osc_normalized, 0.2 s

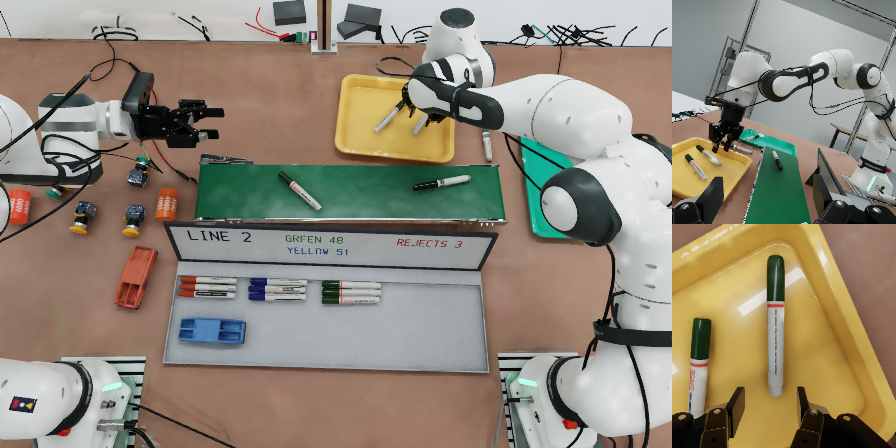R 692 -266 65, 0 0 -100, -56 -83 0, 48. L 548 228 257, -1 -100 0, -94 0 35, 76. Camera 7 3 1092, 34 -3 -94, -1 -100 3

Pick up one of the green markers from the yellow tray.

[0.013, -0.016, -0.066, 0.000, 0.000, 0.000, -0.08, -0.002, 0.002, -0.002, 0.000, 0.000, 0.000, -0.71]
